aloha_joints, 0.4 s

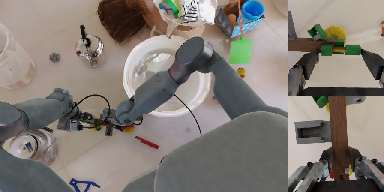R joints 7 85 -95 83 105 -29 29, 355 111 107, 13 22 -97, 86 -51 0, 28. L joints -30 -64 128 -78 58 -27 -7, 431 242 135, -8 -12 -99, 50 85 -14, 78. Camera 110 68 1198, 28 -14 -95, -44 -90 0
[-0.530, -1.113, 2.240, -1.354, 1.019, -0.478, -0.124, 0.76, 0.126, 1.485, -1.667, 1.443, 1.825, -0.508, 0.501, 0.28]

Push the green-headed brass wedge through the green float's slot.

[-0.534, -1.116, 2.250, -1.355, 1.018, -0.466, -0.131, 0.23, 0.126, 1.485, -1.667, 1.443, 1.824, -0.505, 0.500, 0.00]
